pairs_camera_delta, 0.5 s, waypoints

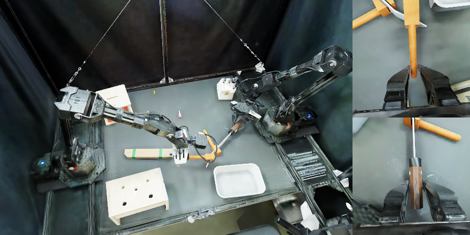R 295 49 1063, -35 85 40, -73 -52 45, 24. L 38 172 937, 30 58 76, -1 80 -60, 14. Camera 905, -1 -61 -79

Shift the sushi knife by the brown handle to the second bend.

R: position x=+0 y=+0 z=+0 rotation rx=-0.1 ry=+0.0 rz=+0.0 grip=-17 | L: position x=+0 y=+7 z=+13 rotation rx=+0.1 ry=+0.3 rz=+0.3 grip=-14
